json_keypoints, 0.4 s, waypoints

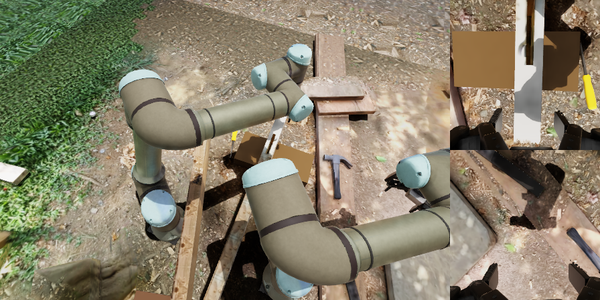R 360 -484 267, 0 0 -100, 41 91 0, 87. L 545 -12 249, 0 0 -100, -5 100 0, 68. Camera -155 -88 1074, 47 23 -85, 43 -90 0
{"right": {"points": [360.2, -484.1, 387.5, 337.6, -533.1, 267.6, 381.6, -435.1, 267.4]}, "left": {"points": [545.1, -11.9, 368.6, 543.0, 32.0, 248.6, 547.0, -55.4, 248.5]}}

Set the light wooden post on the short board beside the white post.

{"right": {"points": [360.0, -483.7, 387.2, 337.6, -532.9, 267.4, 381.5, -434.7, 267.1]}, "left": {"points": [541.1, 135.2, 338.3, 529.3, 178.5, 218.7, 545.4, 92.4, 218.0]}}
